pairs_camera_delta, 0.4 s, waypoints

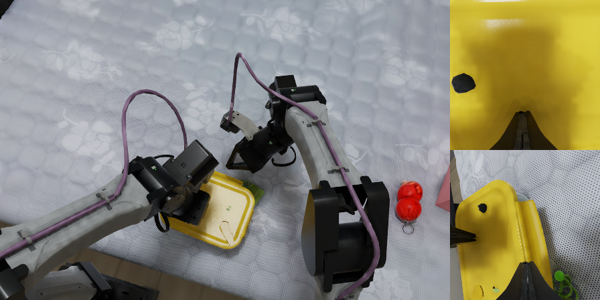R 15 32 756, -66 44 60, 46 -40 80, 0. L -73 125 743, 16 31 94, 91 31 -26, 0. Camera 806, 0 -38 -92

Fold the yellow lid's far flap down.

R: position x=+7 y=+18 z=+45 rotation rx=-1.9 ry=+2.6 rz=+0.1 | L: position x=-2 y=+6 z=+5 rotation rx=-0.5 ry=-0.4 rz=+0.3
